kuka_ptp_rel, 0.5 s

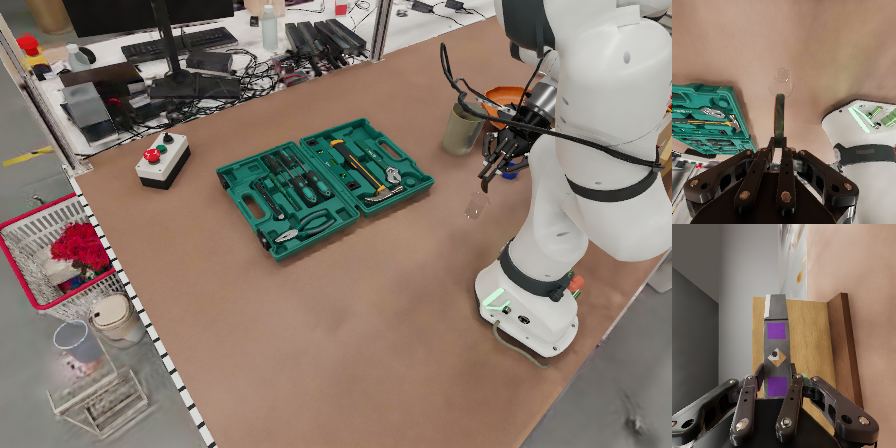R joints -24 82 75 -127 -9 114 -16, 71 -77 185, -97 14 -22, 23 1 -97, 44. L joints 67 33 -120 -158 44 94 4, 209 403 164, 0 61 -79, -100 0 0, 15. Camera -51 1145 757, 46 -46 -76, -63 -77 8

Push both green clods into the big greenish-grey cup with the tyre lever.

R: PTP_REL {A1 0.45, A2 -0.76, A3 -0.76, A4 -0.18, A5 1.61, A6 0.32, A7 -1.52}
R: GRIP(4.5)
L: PTP_REL {A1 -0.15, A2 0.00, A3 0.11, A4 0.10, A5 0.01, A6 -0.13, A7 -0.02}
L: GRIP(0.0)
